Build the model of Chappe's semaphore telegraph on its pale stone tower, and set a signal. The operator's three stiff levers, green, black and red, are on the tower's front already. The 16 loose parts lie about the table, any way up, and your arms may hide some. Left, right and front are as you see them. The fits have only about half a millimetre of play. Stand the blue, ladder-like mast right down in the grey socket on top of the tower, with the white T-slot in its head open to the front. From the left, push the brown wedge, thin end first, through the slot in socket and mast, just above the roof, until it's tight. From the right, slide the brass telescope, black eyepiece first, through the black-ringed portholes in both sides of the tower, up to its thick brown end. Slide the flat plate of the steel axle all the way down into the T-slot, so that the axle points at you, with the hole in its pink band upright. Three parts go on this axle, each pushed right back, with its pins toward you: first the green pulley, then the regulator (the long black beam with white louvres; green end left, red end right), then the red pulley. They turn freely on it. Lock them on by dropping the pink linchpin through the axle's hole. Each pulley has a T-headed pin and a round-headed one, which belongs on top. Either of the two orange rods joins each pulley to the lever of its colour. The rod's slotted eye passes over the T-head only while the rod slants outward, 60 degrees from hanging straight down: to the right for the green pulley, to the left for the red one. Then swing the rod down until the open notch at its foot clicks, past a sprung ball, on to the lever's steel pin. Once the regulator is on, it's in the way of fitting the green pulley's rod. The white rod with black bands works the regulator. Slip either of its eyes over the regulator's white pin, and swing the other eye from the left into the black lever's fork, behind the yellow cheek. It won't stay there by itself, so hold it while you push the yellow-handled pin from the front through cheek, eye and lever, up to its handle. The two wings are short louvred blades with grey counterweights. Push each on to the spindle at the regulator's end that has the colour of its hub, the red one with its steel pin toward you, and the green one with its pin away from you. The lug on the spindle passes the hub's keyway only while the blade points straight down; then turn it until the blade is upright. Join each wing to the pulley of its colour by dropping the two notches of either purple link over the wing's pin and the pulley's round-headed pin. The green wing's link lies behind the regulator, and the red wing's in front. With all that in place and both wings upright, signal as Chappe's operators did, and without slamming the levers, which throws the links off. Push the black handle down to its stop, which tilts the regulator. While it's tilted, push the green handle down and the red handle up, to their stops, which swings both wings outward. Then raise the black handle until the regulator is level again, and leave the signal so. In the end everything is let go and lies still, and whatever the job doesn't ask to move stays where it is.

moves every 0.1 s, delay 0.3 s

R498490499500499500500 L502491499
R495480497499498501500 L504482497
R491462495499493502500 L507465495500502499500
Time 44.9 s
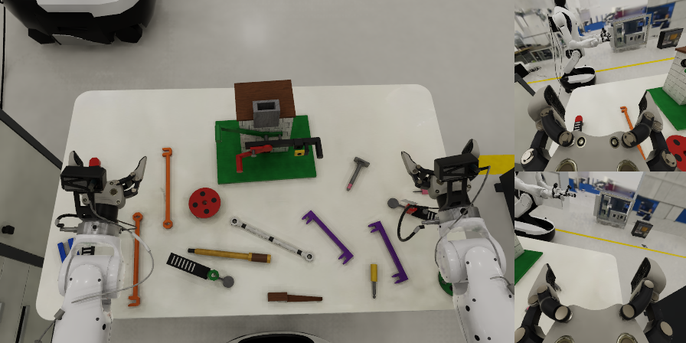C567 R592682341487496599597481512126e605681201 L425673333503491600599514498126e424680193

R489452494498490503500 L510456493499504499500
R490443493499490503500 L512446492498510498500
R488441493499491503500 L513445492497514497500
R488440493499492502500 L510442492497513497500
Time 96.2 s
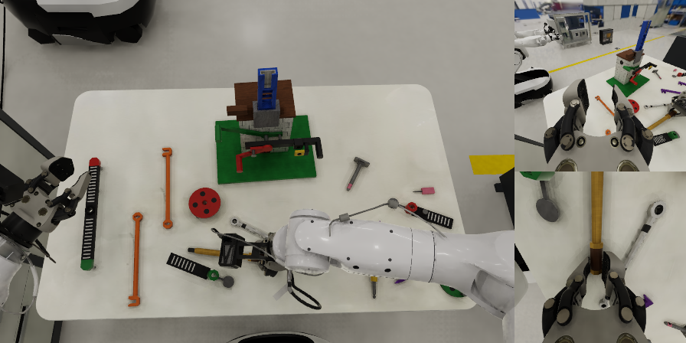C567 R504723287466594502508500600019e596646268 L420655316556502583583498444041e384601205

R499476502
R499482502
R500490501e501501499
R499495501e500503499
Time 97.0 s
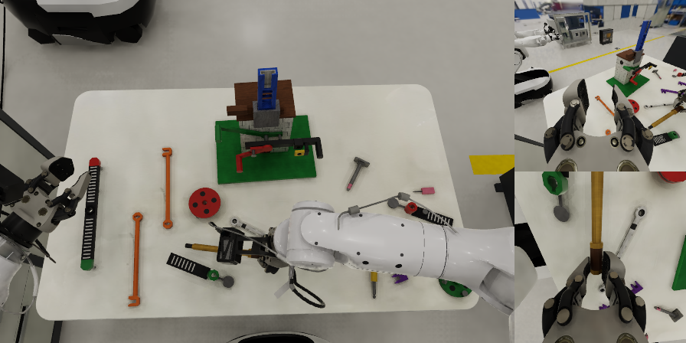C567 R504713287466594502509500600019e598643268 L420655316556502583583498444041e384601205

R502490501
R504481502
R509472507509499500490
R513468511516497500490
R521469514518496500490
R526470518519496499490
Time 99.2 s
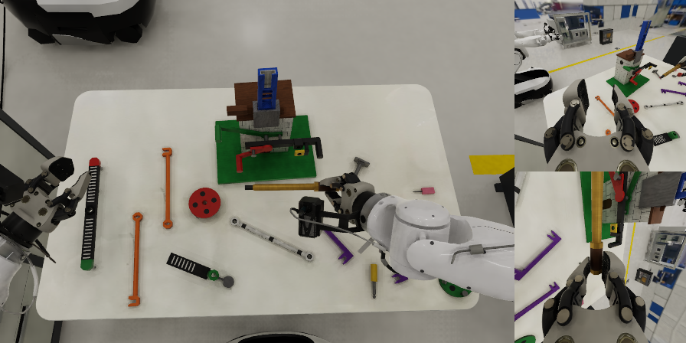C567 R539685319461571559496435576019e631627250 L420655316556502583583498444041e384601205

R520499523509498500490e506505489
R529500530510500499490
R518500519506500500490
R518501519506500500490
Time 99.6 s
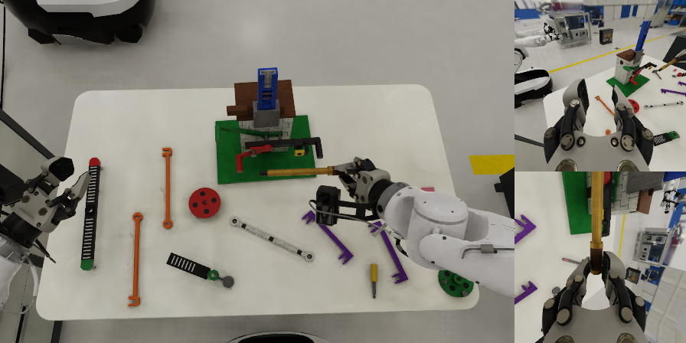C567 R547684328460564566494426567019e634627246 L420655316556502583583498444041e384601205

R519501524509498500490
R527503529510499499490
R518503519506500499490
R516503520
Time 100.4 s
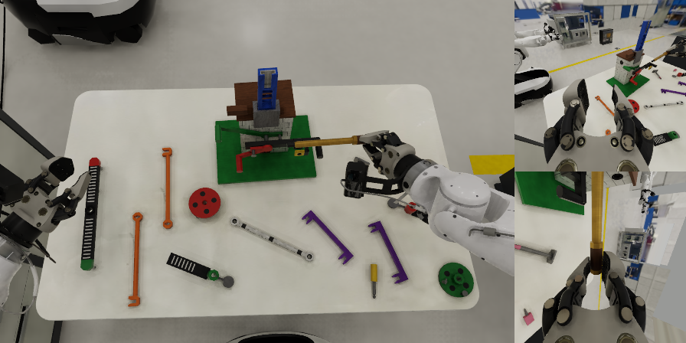C567 R561685346458550576492415552019e636628244 L420655316556502583583498444041e384601205

R512503529
R517503535
R512501523e492508509
R505501520e491509509
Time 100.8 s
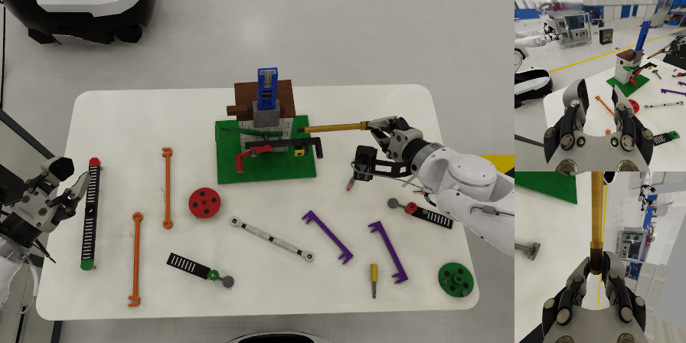C567 R567686356458549576492414551019e633629247 L420655316556502583583498444041e384601205

R500504520
R498503520
R500503517
R500501514
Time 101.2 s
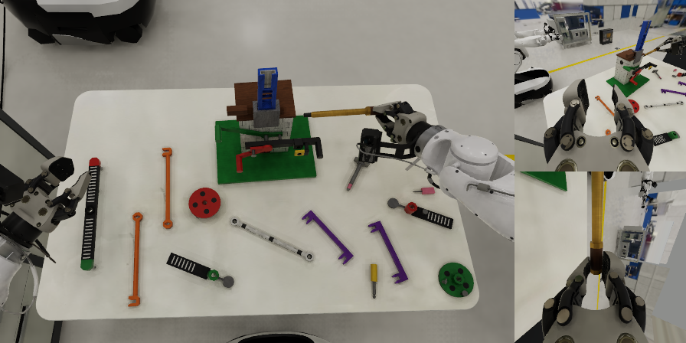C567 R570688366459549577492414551019e629632252 L420655316556502583583498444041e384601205

R501499510
R498499506
R495498504
R492498504
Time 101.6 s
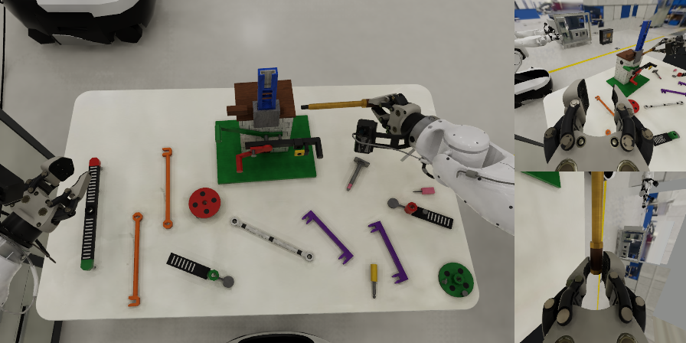C567 R570689372459549576492414551019e624633256 L420655316556502583583498444041e384601205

R493498504
R493498504
R496498503
R499498502
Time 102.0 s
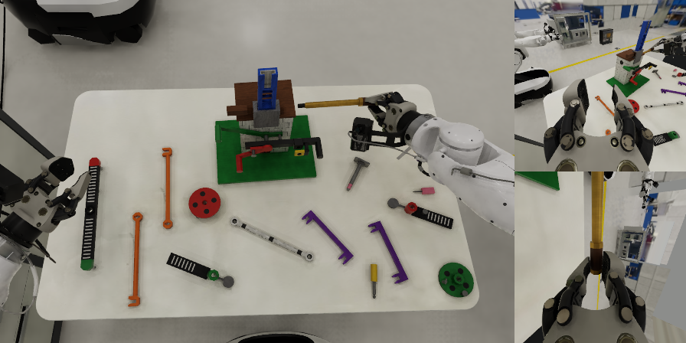C567 R567690373458549576492414551019e623634257 L420655316556502583583498444041e384601205

R501498502
R501498502
R501498502
R500497501
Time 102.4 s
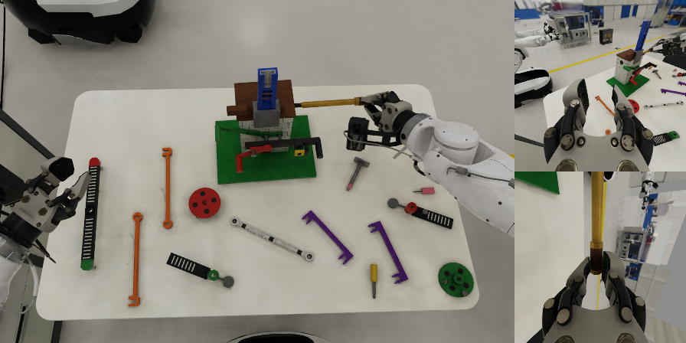C567 R566690373459549576492414551019e622634258 L420655316556502583583498444041e384601205

R500498501
hold
hold
hold
R496500500
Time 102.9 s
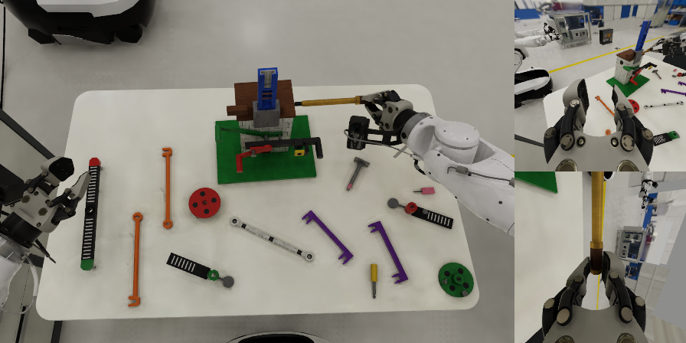C567 R566689374459549577492414551019e622634258 L420655316556502583583498444041e384601205

R493499500501499500490
R491499499
R490501498
R490501499
R490502499
R494502499
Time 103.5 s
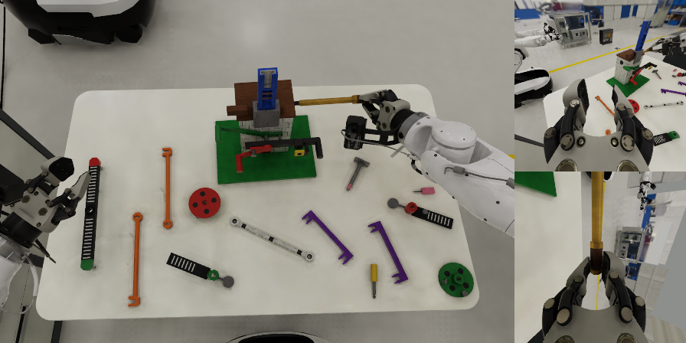C567 R564689374458548577492414550019e621634259 L420655316556502583583498444041e384601205

R494501498
R493501498
R493501498
R493502499
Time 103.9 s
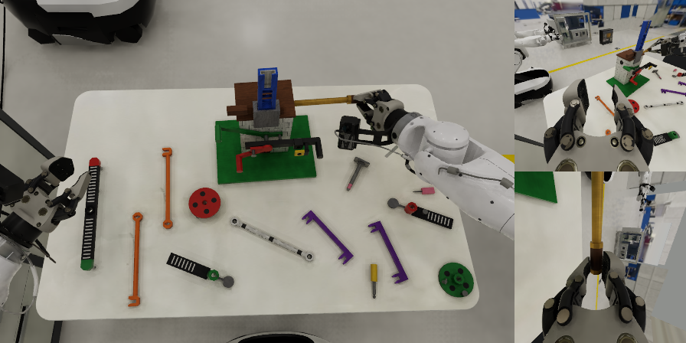C567 R561689374458548577492414550019e620634259 L420655316556502583583498444041e384601205

R493502499
R494501499
R497501499
R498501499
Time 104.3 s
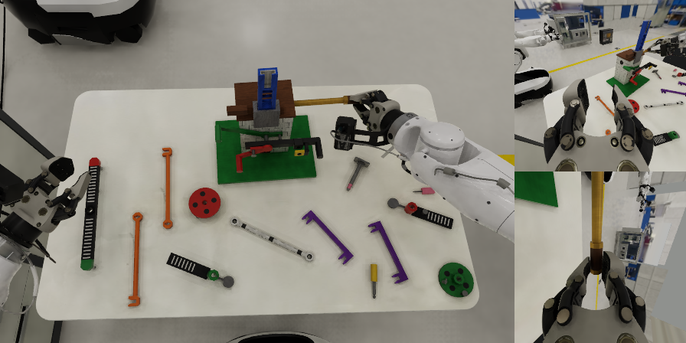C567 R559689373458548577492414550019e619635260 L420655316556502583583498444041e384601205

R498501499
R498501499
R498501499
hold
hold
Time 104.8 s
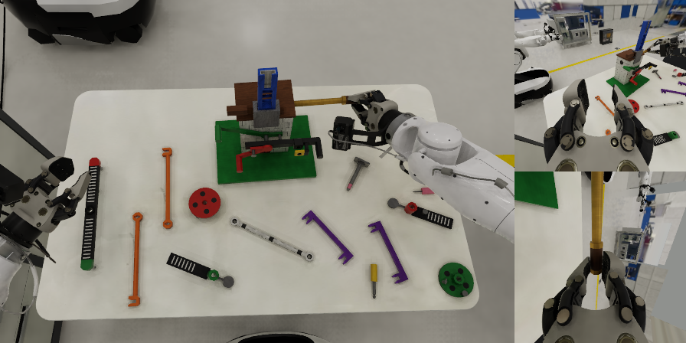C567 R558689373458548577492414550019e619635260 L420655316556502583583498444041e384601205

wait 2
R491500499500500500508
R481500499
R472500498
R471500498
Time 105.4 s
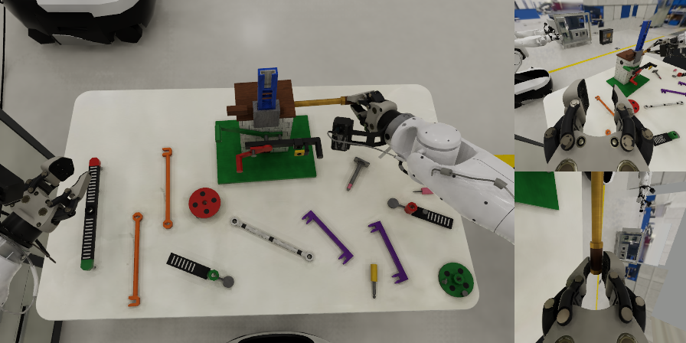C567 R557689373458548577492414550019e618635260 L420655316556502583583498444041e384601205

R470500498
R470500498
R474500499
R478500499
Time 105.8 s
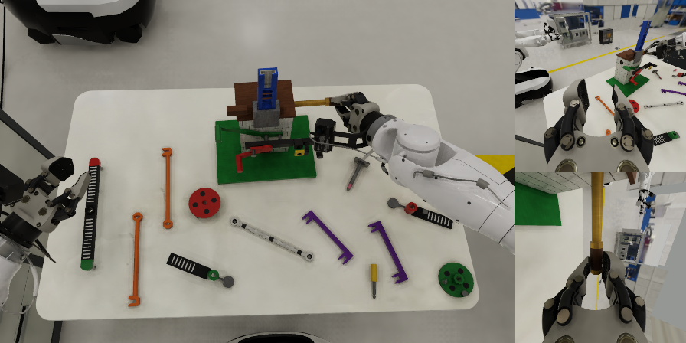C567 R547689372458548577492414550019e615636263 L420655316556502583583498444041e384601205

R485500500
R490500500
R493500501
R492500501
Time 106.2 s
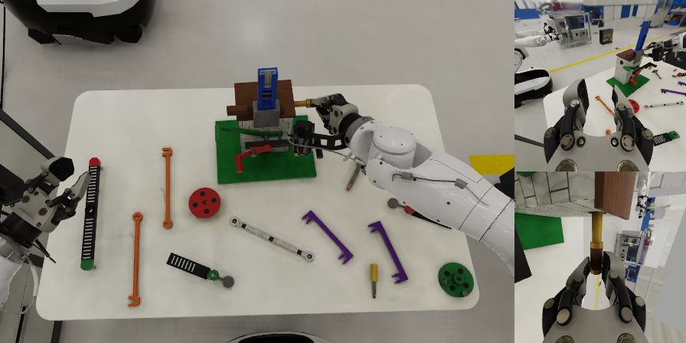C567 R536689371458548577492414550019e610637266 L420655316556502583583498444041e384601205

R492500500
R492500500
R492501501e494506501
R493501501e494506501
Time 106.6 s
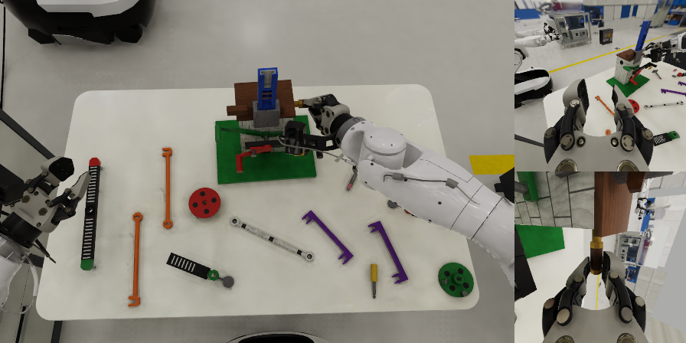C567 R532689371458548577492414550019e607638267 L420655316556502583583498444041e384601205

R497500501
R498500501
R496500500
R495500500
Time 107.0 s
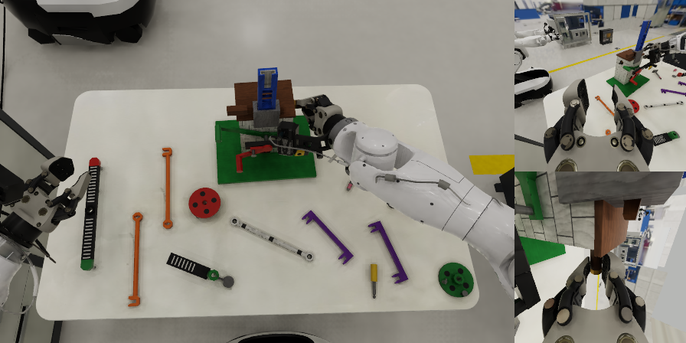C567 R529689371458548577492414550019e605640267 L420655316556502583583498444041e384601205

R495500499500500501500
R495500499
R496500499
R496499499
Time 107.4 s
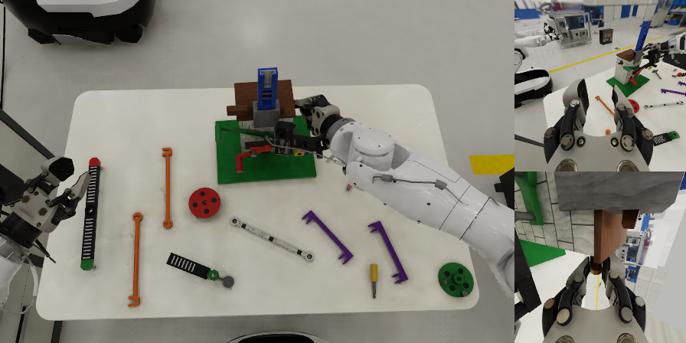C567 R528689371458548577492414550019e604640267 L420655316556502583583498444041e384601205

R496499499
R496500499
R496500499
R496499499
R496499498
R496499498
R496499498
R496499498
R496500499
R496500499
R499500499500499500490
R501500500
R501500500500500500518
R501500500500500500518
R502500501500500500513
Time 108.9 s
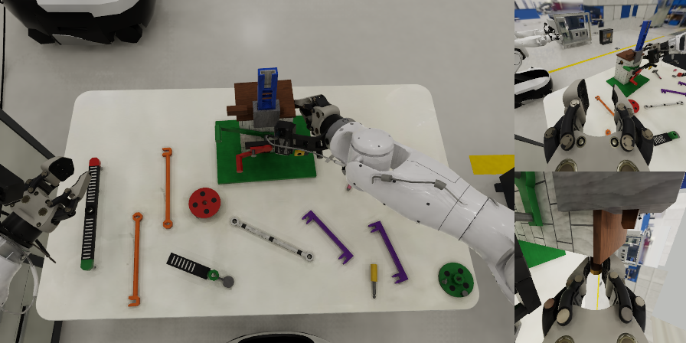C567 R528689371458548577493414550019e604640267 L420655316556502583583498444041e384601205

R503500501
R503500501
R503500501
R503500501
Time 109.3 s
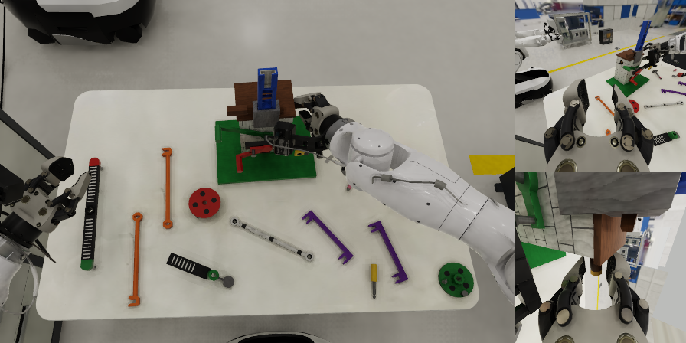C567 R527689370457548577493414550035e604640267 L420655316556502583583498444041e384601205

R505497496
R508494490
R511490483
R512487478
R512486480497498494500
R510486483495495489500
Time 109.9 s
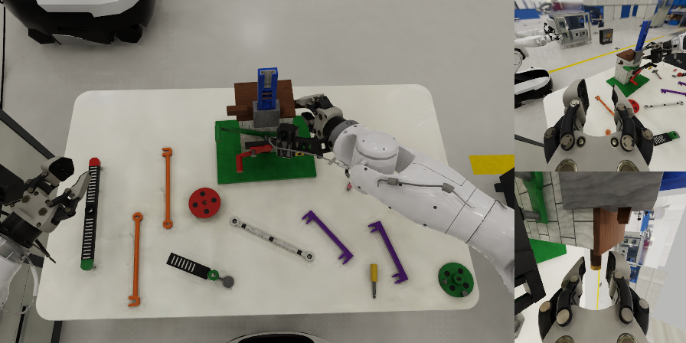C567 R529687368457548577493414550035e608639266 L420655316556502583583498444041e384601205

R512480485494494486500
R516479484493493484500
R518477485493493484493
R520481484493493484493
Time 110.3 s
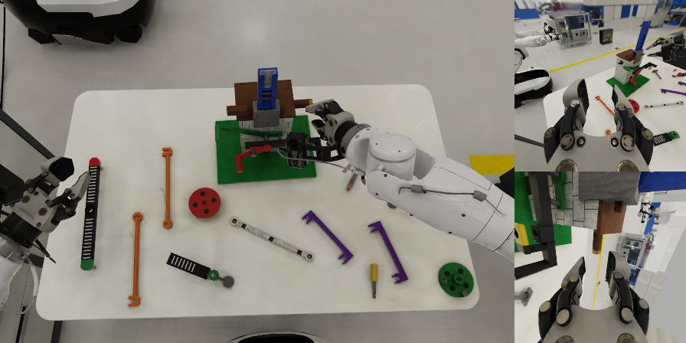C567 R534682360459556572481418554035e615634263 L420655316556502583583498444041e384601205

R522489484493493484495
R523495484493493484500
R523505485493493484500
R523512486493493484500
